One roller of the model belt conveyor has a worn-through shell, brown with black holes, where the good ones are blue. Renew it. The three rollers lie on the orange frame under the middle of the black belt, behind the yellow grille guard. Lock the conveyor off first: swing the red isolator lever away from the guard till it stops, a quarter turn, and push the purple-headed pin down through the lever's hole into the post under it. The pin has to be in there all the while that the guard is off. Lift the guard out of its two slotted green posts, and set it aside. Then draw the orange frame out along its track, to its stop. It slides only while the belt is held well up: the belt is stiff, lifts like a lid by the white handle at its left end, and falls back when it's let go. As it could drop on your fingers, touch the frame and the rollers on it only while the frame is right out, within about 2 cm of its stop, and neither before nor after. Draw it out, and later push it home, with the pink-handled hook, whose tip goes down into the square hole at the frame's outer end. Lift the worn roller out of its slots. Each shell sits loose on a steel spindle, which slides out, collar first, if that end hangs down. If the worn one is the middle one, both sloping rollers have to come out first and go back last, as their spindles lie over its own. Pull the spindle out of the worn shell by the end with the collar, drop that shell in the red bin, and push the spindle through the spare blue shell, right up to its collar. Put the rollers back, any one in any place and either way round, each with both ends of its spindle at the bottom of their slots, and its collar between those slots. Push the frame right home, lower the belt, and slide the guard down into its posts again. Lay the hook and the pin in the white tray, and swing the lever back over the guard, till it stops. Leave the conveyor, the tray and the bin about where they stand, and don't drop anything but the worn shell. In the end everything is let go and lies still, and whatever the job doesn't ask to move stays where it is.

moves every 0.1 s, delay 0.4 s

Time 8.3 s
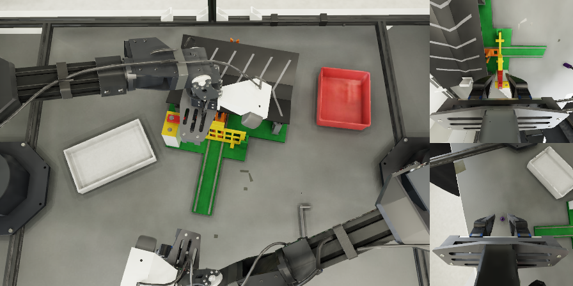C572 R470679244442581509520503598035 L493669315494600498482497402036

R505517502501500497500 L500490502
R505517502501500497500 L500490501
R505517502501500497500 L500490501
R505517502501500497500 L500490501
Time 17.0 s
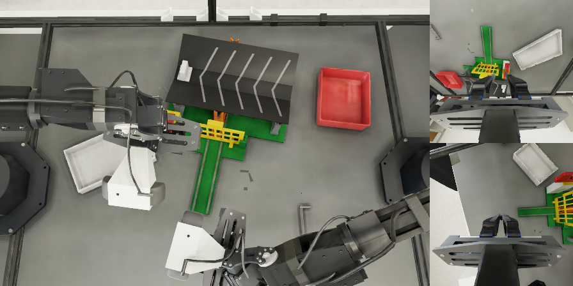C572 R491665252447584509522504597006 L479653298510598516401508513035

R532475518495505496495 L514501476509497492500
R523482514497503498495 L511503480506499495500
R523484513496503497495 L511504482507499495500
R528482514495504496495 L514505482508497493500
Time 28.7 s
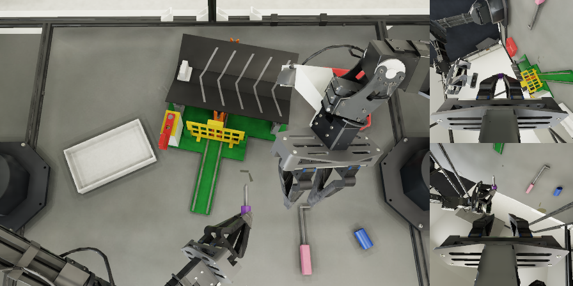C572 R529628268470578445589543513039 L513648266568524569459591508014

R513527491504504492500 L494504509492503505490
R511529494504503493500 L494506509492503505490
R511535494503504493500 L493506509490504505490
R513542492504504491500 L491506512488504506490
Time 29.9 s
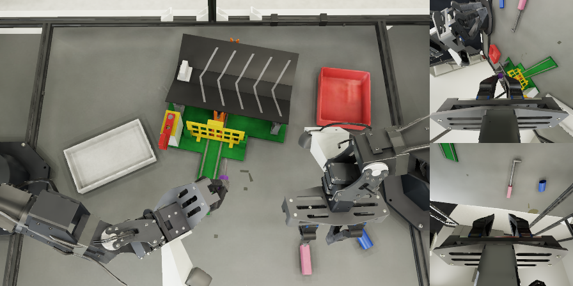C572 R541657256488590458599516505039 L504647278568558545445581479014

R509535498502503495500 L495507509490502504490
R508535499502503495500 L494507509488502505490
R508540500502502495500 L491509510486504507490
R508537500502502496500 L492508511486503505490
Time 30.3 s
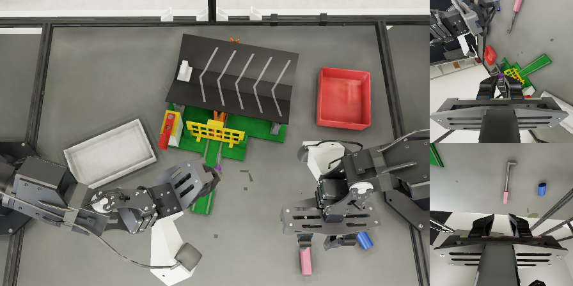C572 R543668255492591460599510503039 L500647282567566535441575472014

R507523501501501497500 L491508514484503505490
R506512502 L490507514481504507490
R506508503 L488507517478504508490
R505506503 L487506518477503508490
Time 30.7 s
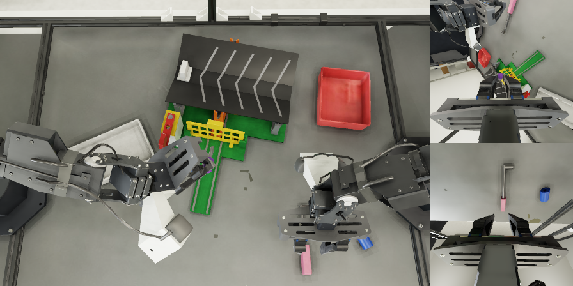C572 R544680253494592462600506500039 L497647286564573523435568465014

R505506503 L489503517476503507490
R505506503 L490501517477504507490
R505506503 L491501517477504507490
R505505503 L491503518477504507490
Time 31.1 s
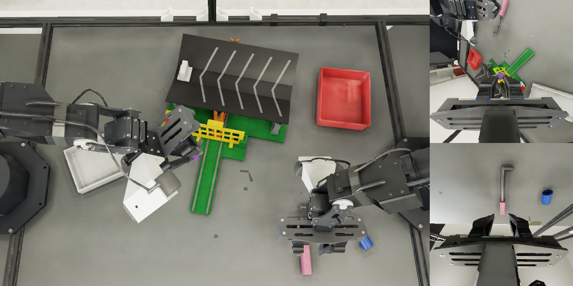C572 R545683253495592462600506500039 L491649293557582504427553458014

R505505503 L491504519477504507490
R505505503 L491504519477505508490
R505505503 L491504520478506508490
R505505503 L490503520478506507490
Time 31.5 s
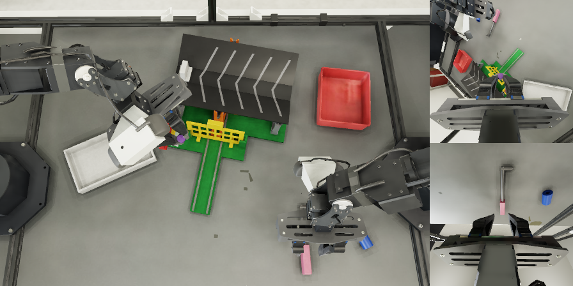C572 R545683253495592462600506500039 L485647300550584479420535450014

R504505503 L491507518480505506490
R503503502 L494509515482504505490
R501502502 L497510512486504504490
R501501501 L501512507491503502490
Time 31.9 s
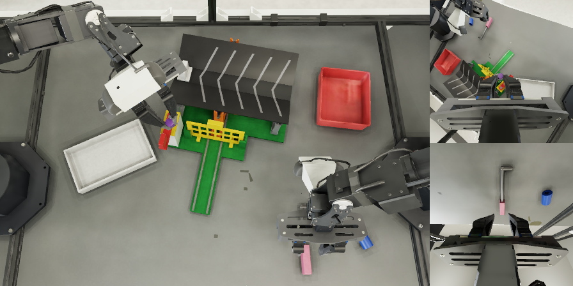C572 R545683253495592462600505500039 L480647307540581456415514449014

R501501501 L504513504495501500490
R501501501 L505513501497501499490
R501501502 L505514500497501499490
R501501502 L504516500497500500490
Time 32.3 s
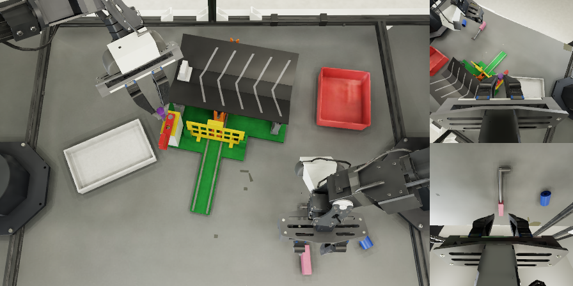C572 R546684253496592462600504500039 L476649312532574441413499452014

L504516500497500500490
L503514500497500500490
L503511500497500500490
L503509500497500500490
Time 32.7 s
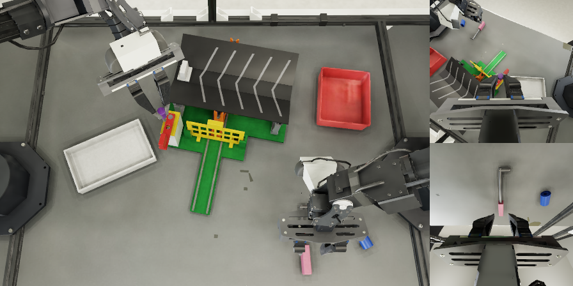C572 R546684253496592462600504500039 L476651313532573439412499453014

L503508500497500500490
L503508500497500500490
L502506500
L501503500
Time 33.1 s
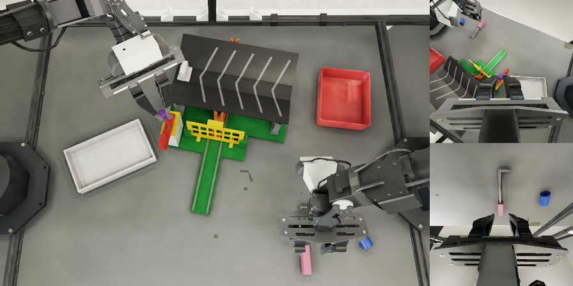C572 R546684253496593462600504500039 L476653313532573439412498452014

hold
hold
hold
R500502499 L500502500
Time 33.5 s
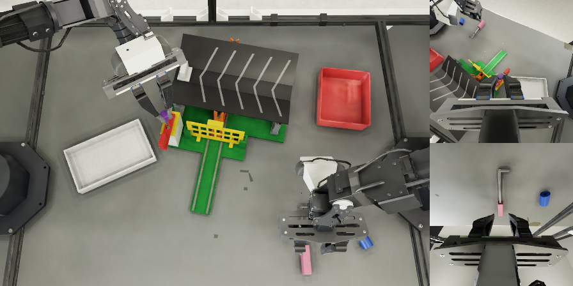C572 R546684253496593462600504500039 L477655313531572438412497452014

R499504499 L500503501
R499511499 L500505500
R498516498500501500500 L500507500500501499490
R499519498 L500508500
R499520498 L500509500
R500518497 L500508500
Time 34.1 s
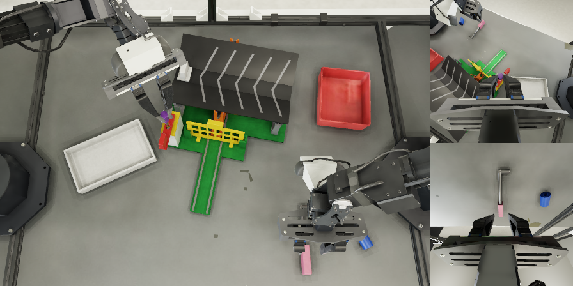C572 R546685253496593463600504500039 L476656313532571438412497452014

R501516497 L500508500
R501509497 L500509500
R501505498 L500510501
R501502498 L500511501
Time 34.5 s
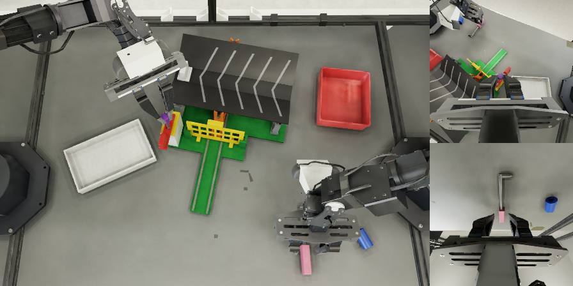C572 R545691253496593463600504498039 L477658313532571437412498453014

R501501498 L500510501
R501501498 L500509500
R501501498 L500509501
R501501498 L500509501
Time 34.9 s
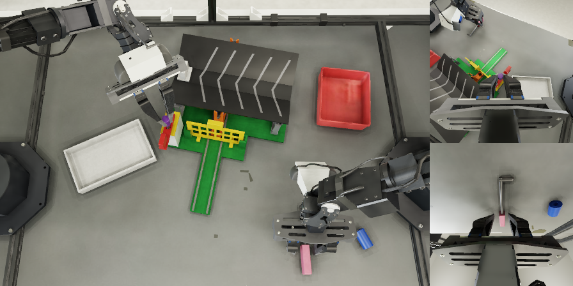C572 R545694253495593463600504498039 L476661313532571437412498453014

R502500498 L499509500
R502500498 L499507500
R502500498 L499504500
L500502501
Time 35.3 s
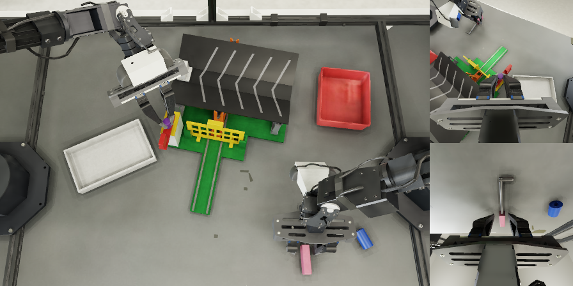C572 R545694253495593463600504498039 L477665313532571437412498453014

hold
hold
L499502500
L499502500
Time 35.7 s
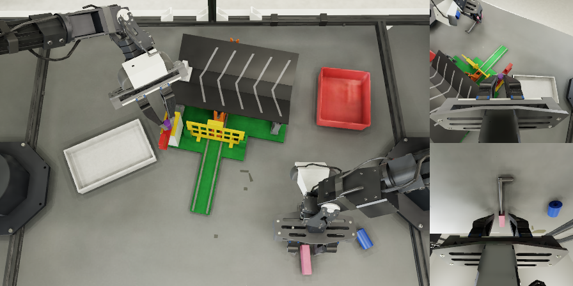C572 R545695253496593463600504498039 L476666313532571437412498453014

L499502500
L499502500
L499502500
hold
R500502499 L500501500500500501516
R500503499 L500501500500500501516
R500503499500501500461 L500501500500500501513
R501503500500501500461
R501503500500501499475 L501498500
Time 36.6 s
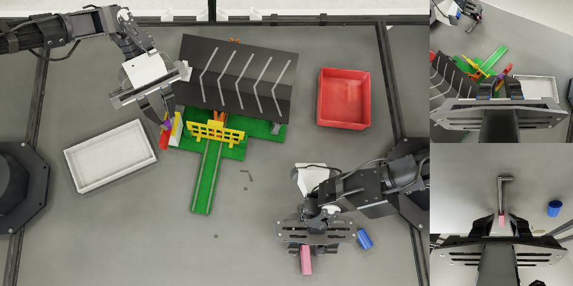C572 R545695253496593463600504499039 L476666313532571437412498453015

R501502501500500499485 L501498500
R501502501500500499485 L501498500
R501502500500500499485 L501497500
R500502500 L500493501
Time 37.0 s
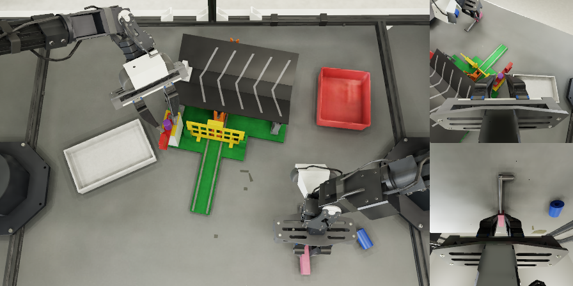C572 R545695252495592462600505498016 L476667313531571437412498453029

R500502501 L499489503
R500502501 L498477507
R500502501 L498467512501499499500
R501502500 L505465511504493501500
R501502500 L512469508507487504500
R500499501 L519477503508484505500
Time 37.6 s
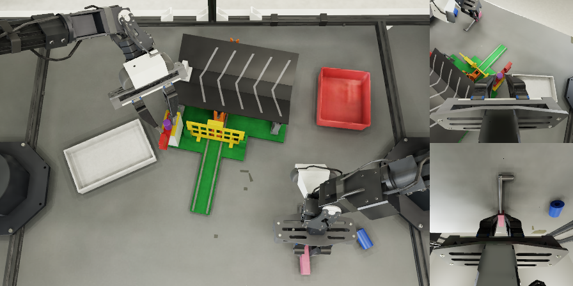C572 R545695252495592462600505498016 L476667313530571436412496453029

R500496501 L523483498509484506500
R500486500 L524486497509484506500
R498476500 L524486497509484505500
R495465500 L524486497509483505500
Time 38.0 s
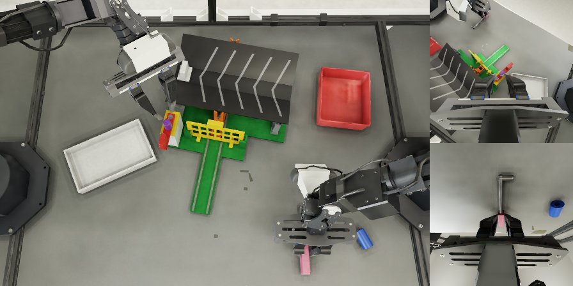C572 R545695252495592462600505498016 L477659317533575442418492443029

R495458500 L524486498510483505500
R494454500 L523486497509485505500
R493453501 L521486497509487504500
R494458501 L518486499507490502500
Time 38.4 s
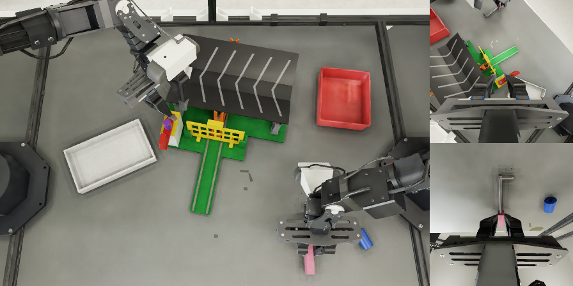C572 R547691253498593463600502499016 L484658316534583456434488426029

R494473501 L520488499507488503500
R494485501 L522490499508485505500
R494492501 L525491497509484506500
R493493501500502503490 L525491496509485506500
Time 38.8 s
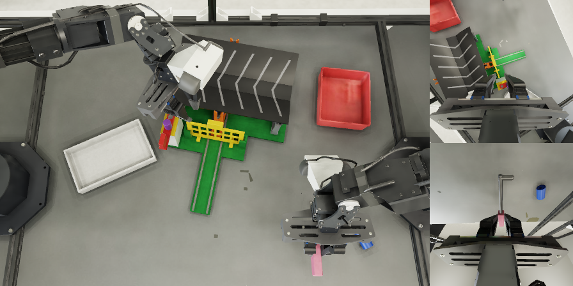C572 R547677252498593463600502499016 L490656315533590471452490413029

R494494501 L518492497506491503500
R494493501 L511497499504496501500
R495494500 L507501501503498499500
R495494500 L507502501502498499500
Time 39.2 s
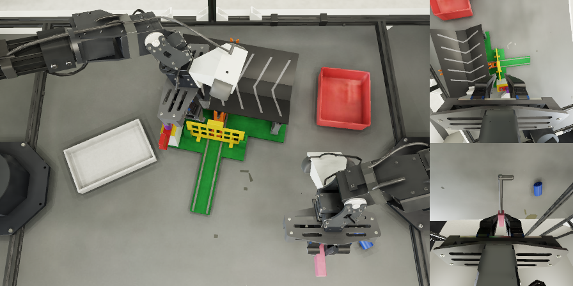C572 R547674253498593463600502500016 L496655315529595484471493405029

R495494500 L507502499
R495495500 L506503497502499499500
R495495501 L506503498
R495495501 L505504497502499499500
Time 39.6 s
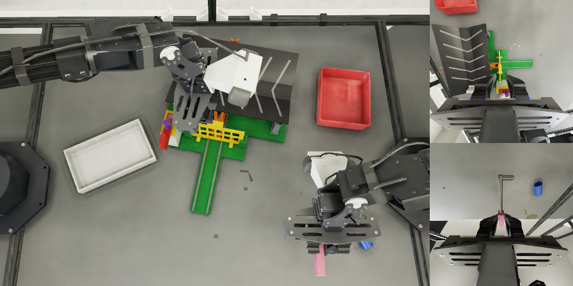C572 R547674253497593463600503499016 L499657314526596490478496403029

R495495501 L504503498
R495495500 L503500497
R495495500 L503497497
R495495500 L502496497
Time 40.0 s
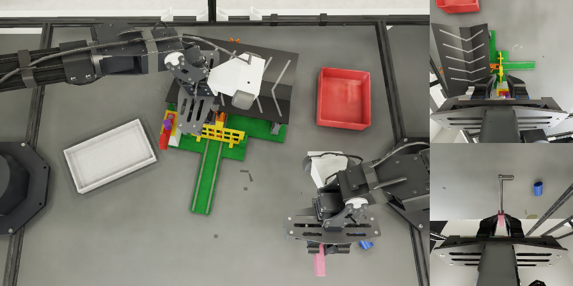C572 R547674253497593463600503499016 L500659315526596492480497402029

R497496500 L502496497
R498498500 L502496497
R498498500 L503496497
R499499501 L503496497
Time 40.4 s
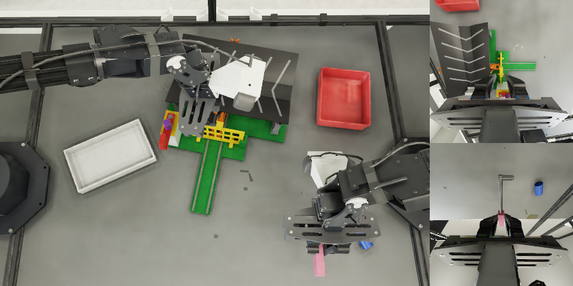C572 R546673253496593463600504499016 L501660315525596492480497402029

R498498500 L502496498
R499499501 L502496499
R499499501 L502496499
R498498500 L502496499
R498499500 L502496499
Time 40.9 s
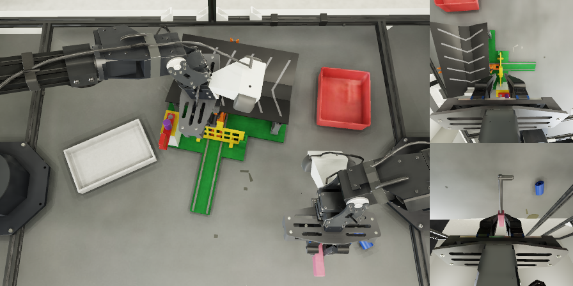C572 R546673253496593463600504498016 L501661314526596492480497402029

L502496499
L502496499
L501496499
L501496500
L501497500
L501497500
L501497500
L501497500
L501497500
L500497500
L500497501
L500497501
L500497501
L500497500
L501500500
L501502501
L501508501
L501514499
L500516499
L499517499
L499518498
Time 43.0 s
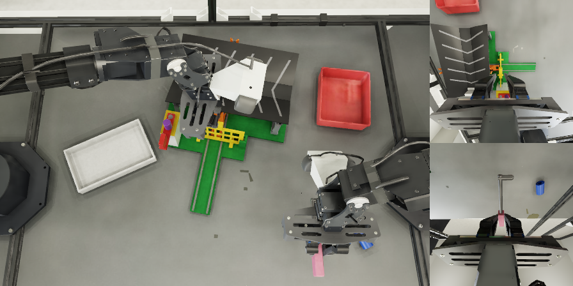C572 R546672253495593463600505498016 L502661314527596493480498402029

L498518498
L498515499
L498515499
L498515499
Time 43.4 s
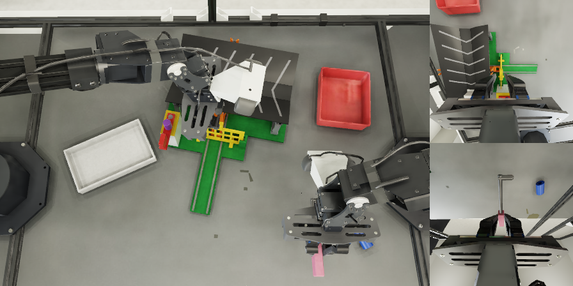C572 R546672253495593463600505498016 L502663314528596494481499402029

L498517499
L498515499
L498512499
L497509499
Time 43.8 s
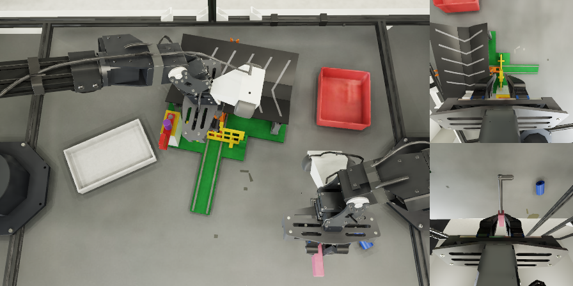C572 R545672253495593463600505498016 L502665314528596494481499402029

L497508499
L497509499
L498508499
L498509499
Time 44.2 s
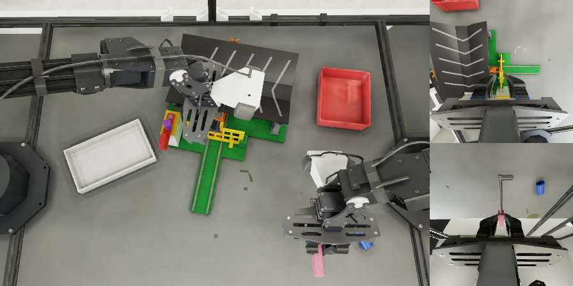C572 R545672253495593463600505498016 L502667314528596494481499402029

L498507499
L498505499
L499505499
L499505499
L499505499
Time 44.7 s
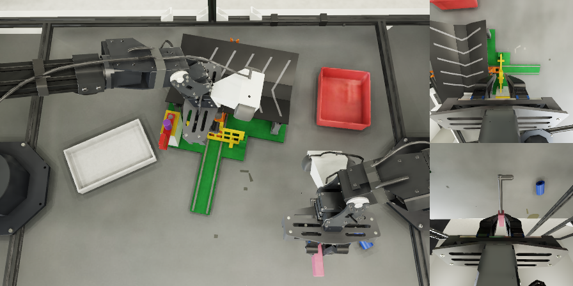C572 R545672253495593463600505498016 L502668314528596493481499402029

L498505499
L498505499
L499503499
L499503500
L499503500
L499503500
L499503500
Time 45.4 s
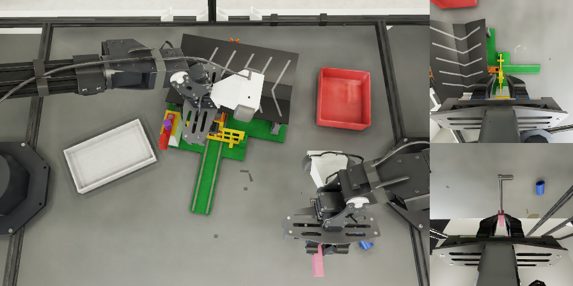C572 R545672253495593463600505498016 L502669314527596493480498402029

L499503500
L499503500
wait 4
L500500500500500500470
L500500500500500500470
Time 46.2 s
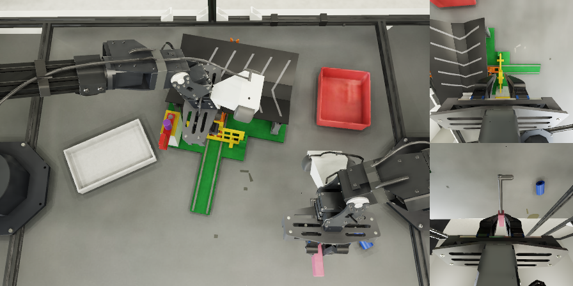C572 R545672253495593463600505498016 L502669314527596493480498402029

L500500500500500500484
L500500500500500500491
L501500500500500500491
L500500500500500500491
L500497500
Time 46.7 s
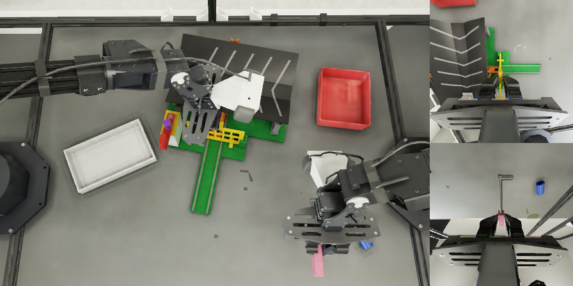C572 R545672253495593463600505498016 L502669314527596493480498402009

L500493500
L500485500
L501476501
L502469501
L502463501
L500454503
L497448506
